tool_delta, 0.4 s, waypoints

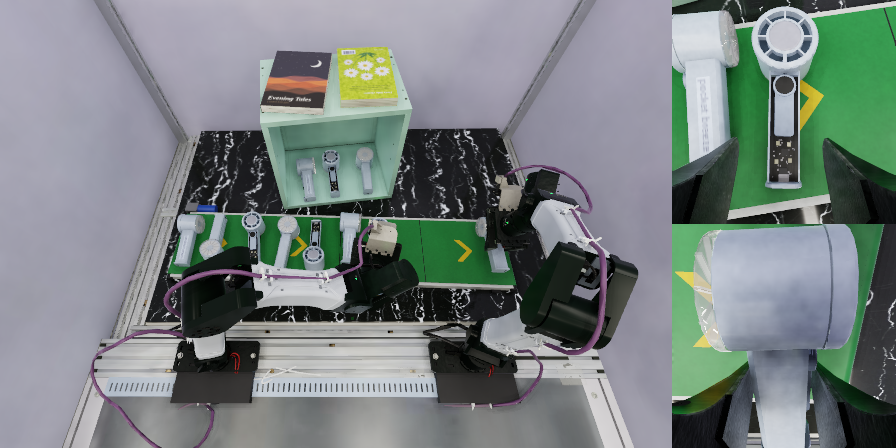R 411 770 383, -1 95 31, 100 2 -3, 38. L 86 748 349, 17 44 88, 98 1 -20, 57. Camera 853, -1 86 51, 100 1 0

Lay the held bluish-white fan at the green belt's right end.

R499507509497498501462 L500500500500500500501
